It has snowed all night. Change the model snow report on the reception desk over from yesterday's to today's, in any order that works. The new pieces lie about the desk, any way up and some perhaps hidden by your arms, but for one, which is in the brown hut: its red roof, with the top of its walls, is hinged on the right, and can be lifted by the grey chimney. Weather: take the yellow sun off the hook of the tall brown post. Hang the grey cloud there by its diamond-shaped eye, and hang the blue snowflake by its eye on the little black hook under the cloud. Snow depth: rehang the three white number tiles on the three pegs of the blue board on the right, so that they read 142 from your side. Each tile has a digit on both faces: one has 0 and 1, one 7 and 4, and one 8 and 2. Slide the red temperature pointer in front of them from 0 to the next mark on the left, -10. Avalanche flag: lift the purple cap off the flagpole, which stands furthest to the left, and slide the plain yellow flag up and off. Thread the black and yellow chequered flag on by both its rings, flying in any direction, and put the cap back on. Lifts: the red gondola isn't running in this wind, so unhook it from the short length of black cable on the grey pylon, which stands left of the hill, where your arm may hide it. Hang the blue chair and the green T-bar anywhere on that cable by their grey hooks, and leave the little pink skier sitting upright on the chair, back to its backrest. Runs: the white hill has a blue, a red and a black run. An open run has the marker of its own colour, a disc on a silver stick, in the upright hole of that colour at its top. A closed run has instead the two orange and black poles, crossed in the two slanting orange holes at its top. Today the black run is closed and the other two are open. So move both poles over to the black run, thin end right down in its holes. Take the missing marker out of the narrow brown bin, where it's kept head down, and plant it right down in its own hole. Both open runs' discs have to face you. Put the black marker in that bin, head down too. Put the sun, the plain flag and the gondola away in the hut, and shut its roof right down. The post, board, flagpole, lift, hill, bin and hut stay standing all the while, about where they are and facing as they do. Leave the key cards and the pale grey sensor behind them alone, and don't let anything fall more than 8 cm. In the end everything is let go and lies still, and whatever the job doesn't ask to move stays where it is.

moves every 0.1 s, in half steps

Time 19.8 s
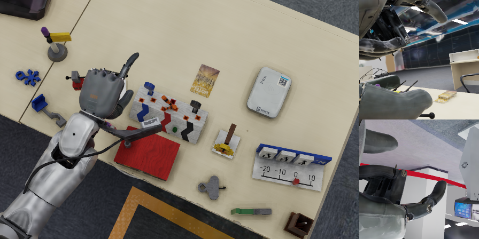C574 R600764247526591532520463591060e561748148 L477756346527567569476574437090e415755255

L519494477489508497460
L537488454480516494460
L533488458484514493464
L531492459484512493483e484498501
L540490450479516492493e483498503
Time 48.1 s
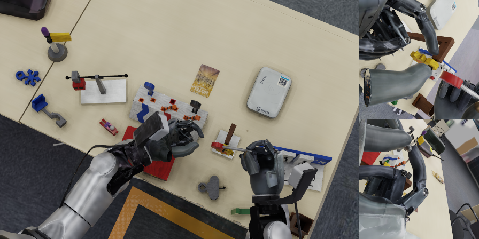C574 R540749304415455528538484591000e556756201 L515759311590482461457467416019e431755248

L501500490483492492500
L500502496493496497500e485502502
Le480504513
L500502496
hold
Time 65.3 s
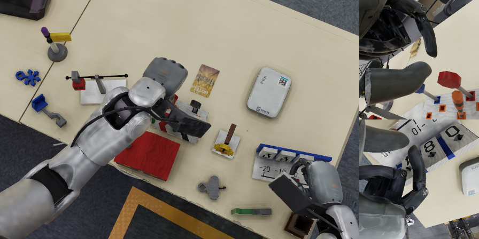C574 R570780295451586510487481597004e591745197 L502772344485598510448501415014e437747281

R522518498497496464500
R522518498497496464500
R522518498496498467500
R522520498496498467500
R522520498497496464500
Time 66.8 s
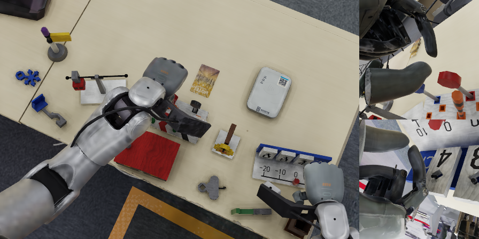C574 R581790294513599502475501597004e595741200 L502772344485598510448501415014e437747281

R501510497498498489500
R503510498498498489500
R503504501
hold
hold
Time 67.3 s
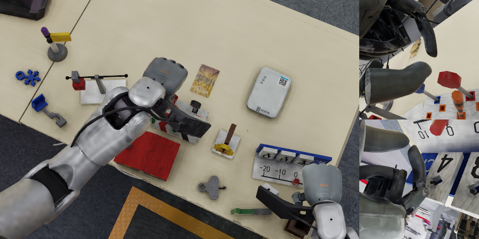C574 R582792294518598501474503596004e594742200 L502772344485598510448501415014e437747281

hold
R502510499
R504520500
R505526497
R503528498498498501500
R497526499
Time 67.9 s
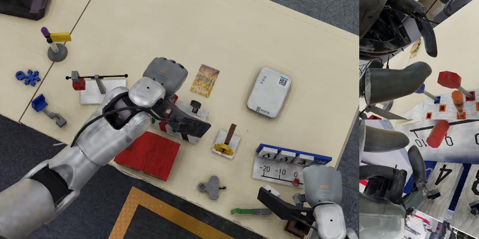C574 R584797294518598501474504596004e592742202 L502772344485598510448501415014e437747281

R491522501
R480512503
R473506502
R470502504
R468502506
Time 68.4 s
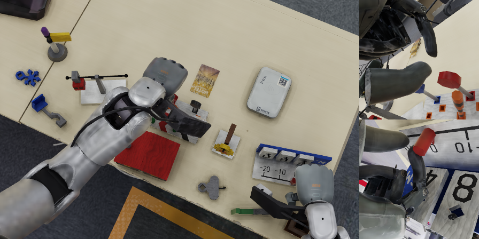C574 R579799295518598501474504596004e590744203 L502772344485598510448501415014e437747281

R470502504
R475502501
R479502501
R487502501
R488500500
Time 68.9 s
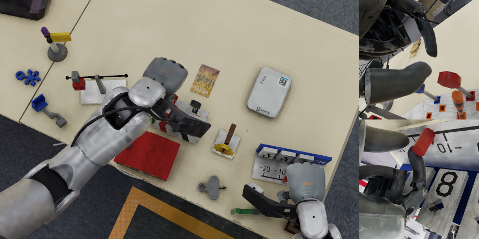C574 R575799296518598501474504596004e588745204 L502772344485598510448501415014e437747281

R488500500
R486502499
R484502501
R484502501
R488502500
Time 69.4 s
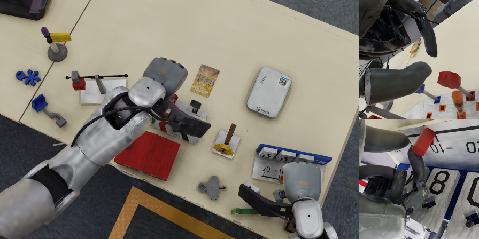C574 R572799296518598501474503596004e587745205 L502772344485598510448501415014e437747281

R494500499
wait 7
R497502499
R496502500
R496500500
hold
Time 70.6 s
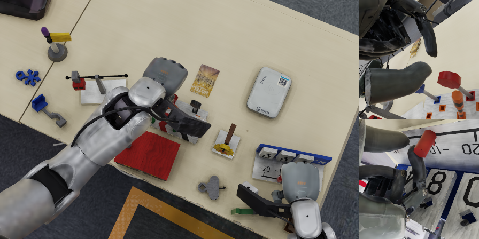C574 R572799296518598501473504596004e587745205 L502772344485598510448501415014e437747281

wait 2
R503500501
R507500500
R503484501
R500468500
R498458501
R500460500
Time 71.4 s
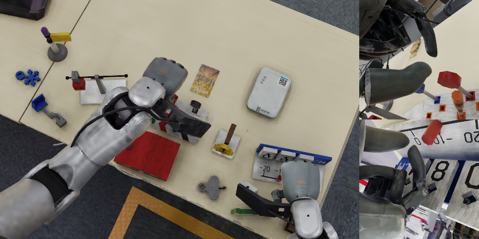C574 R570794295518598501473504596004e589744203 L502772344485598510448501415014e437747281

R501476502
R504490502
R504498502
R504498502
R503498501
R503498501
R503498501
R504498502
R504498502
R503498501
hold
R504498502
R504500502
R503498501 L515500493491504489507
R503498501 L530500488485508479507
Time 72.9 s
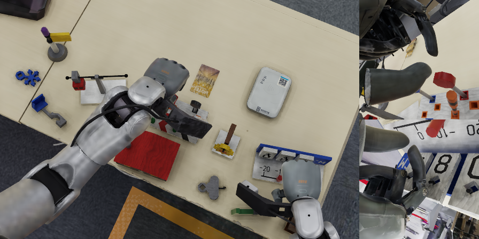C574 R570792295518598501473504596004e590744203 L504772343491599506446500416017e437747281

R503498501 L534500491484508477505
R504500502 L528502492486508481500
R504500502 L522502494488506484500
R503498501 L511502498493502493500
R503498501 L511500498496502493500
